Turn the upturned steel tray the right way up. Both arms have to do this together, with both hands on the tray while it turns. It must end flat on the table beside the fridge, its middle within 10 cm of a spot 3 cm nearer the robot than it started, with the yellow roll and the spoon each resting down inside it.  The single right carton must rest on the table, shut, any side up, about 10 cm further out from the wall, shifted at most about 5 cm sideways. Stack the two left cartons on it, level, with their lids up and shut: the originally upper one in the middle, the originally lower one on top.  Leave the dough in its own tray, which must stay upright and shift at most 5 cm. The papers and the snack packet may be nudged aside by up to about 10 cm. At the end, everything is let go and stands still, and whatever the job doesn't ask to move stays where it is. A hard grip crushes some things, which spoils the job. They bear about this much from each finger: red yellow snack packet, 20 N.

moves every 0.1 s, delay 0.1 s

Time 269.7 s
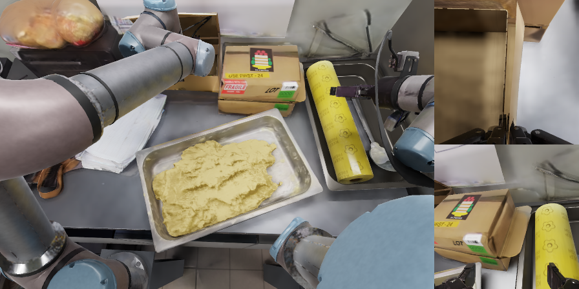C564 R588636359465571562594529520087 L465664395501600506496506400003

L499485491
L499488493
L499486492
L499484492
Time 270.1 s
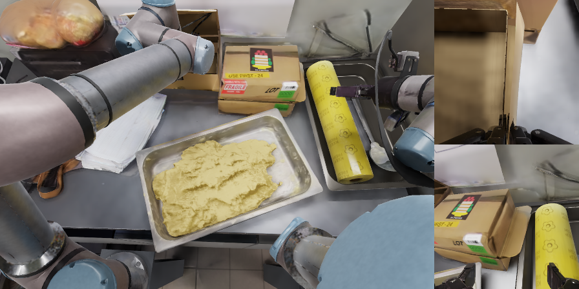C564 R588636359465571562594529520087 L465660393501600506496506400003

L499481491
L499479491
L499483493
L500482493
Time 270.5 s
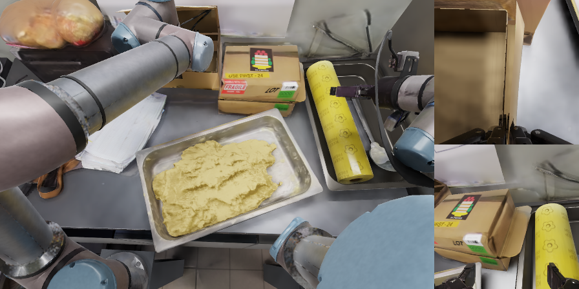C564 R588636359465571562594529520087 L465657392501600506496506400003

L500482493
L500480492
L500479491
L500483493
